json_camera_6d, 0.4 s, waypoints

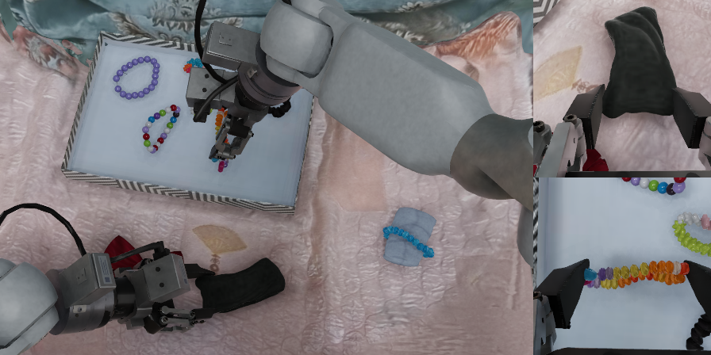R -70 -64 1128, -38 31 87, 14 -91 38, 76. L -72 155 1070, 72 6 69, 29 88 -38, 52. Camera 1062, 0 -38 -92
{"right": {"position": [-0.070, -0.064, 1.128], "rotation": [-0.916, -0.263, -0.301, 0.137, -0.914, 0.383], "gripper": 0.076}, "left": {"position": [-0.072, 0.155, 1.070], "rotation": [0.625, -0.472, -0.622, 0.289, 0.880, -0.377], "gripper": 0.052}}

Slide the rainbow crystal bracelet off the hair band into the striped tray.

{"right": {"position": [-0.073, -0.060, 1.139], "rotation": [-0.920, -0.260, -0.294, 0.137, -0.914, 0.381], "gripper": 0.036}, "left": {"position": [-0.072, 0.158, 1.077], "rotation": [0.626, -0.466, -0.625, 0.288, 0.883, -0.371], "gripper": 0.012}}
